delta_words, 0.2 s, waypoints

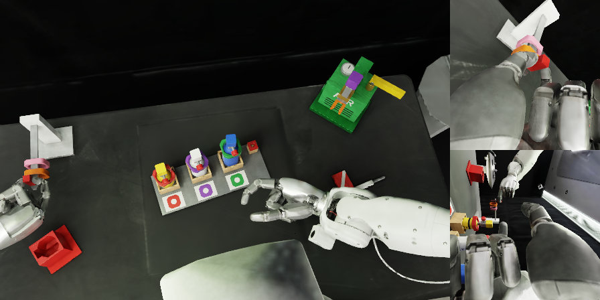R 55 855 165, -91 -1 -42, 35 -58 -74, 39, tips -54 -71 200, -51 -118 200, -27 -76 100, -7 -79 93, 14 -82 84. L -429 873 233, -12 27 96, 99 -4 14, 13, tips -43 84 192, -42 105 192, -26 77 98, -6 78 94, 16 80 88. Camera 1028, 0 94 33, 100 0 0

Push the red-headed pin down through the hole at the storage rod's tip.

R right 0 tipaway 0 open 1t500499500i500501500l500500500 L down 6 cw 1 close 13t500500500m500500500l500500500
